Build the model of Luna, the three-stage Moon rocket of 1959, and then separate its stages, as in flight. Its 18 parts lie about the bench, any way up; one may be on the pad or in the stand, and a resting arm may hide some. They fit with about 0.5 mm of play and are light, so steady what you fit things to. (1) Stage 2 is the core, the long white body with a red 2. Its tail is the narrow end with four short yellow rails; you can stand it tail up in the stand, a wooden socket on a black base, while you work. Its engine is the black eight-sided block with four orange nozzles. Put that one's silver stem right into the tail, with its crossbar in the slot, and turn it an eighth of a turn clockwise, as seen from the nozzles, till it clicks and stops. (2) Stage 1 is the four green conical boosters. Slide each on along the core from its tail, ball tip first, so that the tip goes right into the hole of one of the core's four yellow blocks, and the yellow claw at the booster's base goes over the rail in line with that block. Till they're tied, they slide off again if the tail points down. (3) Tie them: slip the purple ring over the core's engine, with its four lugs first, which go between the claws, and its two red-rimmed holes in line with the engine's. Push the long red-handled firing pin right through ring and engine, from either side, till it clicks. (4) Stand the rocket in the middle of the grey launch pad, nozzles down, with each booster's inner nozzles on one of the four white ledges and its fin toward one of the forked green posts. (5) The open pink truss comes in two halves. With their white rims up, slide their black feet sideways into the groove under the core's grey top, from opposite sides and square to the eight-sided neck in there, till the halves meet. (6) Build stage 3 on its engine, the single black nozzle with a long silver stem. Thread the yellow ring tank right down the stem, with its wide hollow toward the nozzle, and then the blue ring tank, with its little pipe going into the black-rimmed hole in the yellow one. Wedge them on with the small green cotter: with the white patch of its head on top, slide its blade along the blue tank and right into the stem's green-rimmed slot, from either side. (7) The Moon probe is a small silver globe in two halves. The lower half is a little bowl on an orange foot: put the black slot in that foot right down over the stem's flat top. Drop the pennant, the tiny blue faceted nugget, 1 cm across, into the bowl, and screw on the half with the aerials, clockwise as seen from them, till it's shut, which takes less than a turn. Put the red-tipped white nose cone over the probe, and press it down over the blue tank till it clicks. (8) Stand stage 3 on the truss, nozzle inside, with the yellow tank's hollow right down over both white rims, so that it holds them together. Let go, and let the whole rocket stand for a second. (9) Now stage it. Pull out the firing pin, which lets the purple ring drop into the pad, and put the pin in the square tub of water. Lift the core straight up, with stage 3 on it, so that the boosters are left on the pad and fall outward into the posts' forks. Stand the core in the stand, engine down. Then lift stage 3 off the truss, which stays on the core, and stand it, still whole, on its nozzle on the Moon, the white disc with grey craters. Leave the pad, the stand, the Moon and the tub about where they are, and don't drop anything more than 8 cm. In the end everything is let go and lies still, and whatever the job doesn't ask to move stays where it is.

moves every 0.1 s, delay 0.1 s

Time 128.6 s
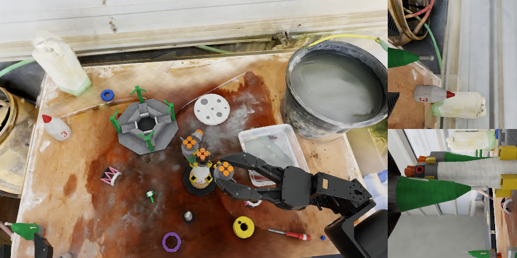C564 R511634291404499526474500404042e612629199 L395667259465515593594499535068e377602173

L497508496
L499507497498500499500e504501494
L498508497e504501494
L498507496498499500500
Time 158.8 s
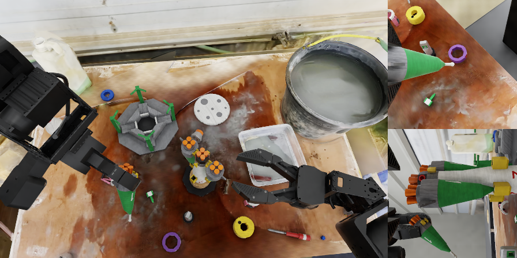C564 R519635292403499525475499403058e614627197 L465633285540591489426539554042e385579258

L517481501515503489490
L517482501515502490490
L518486500516501491490
L519488499517500492490
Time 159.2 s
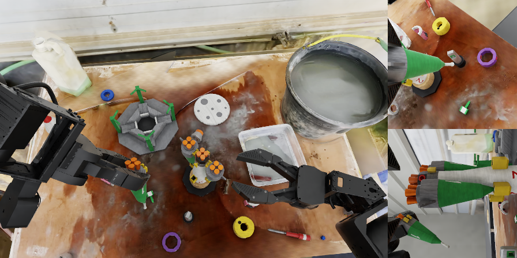C564 R519635292403499525475499403058e614627197 L472626286552585508433535566042e380583252

L519492497517499494490
L519496496518499495490
L519503494518498498490
L519508492517497501490
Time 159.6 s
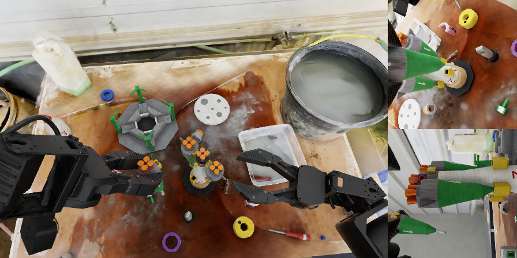C564 R519635292403499525475499403058e614627197 L480623287557576531433521572042e377586247

L518517490516496504490
L518524488515496505490
L518523494507499503490
L517518501e516520517
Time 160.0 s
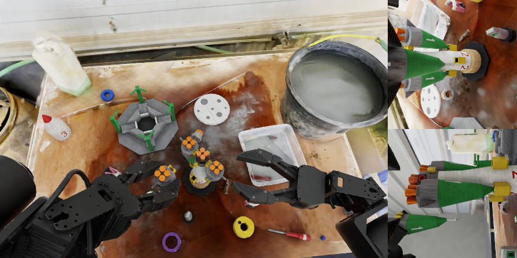C564 R519635292403499525475499403058e614627197 L487629286550570551428501570042e379590250

L512512510e514517514
L507507505
L505505505
L506505506
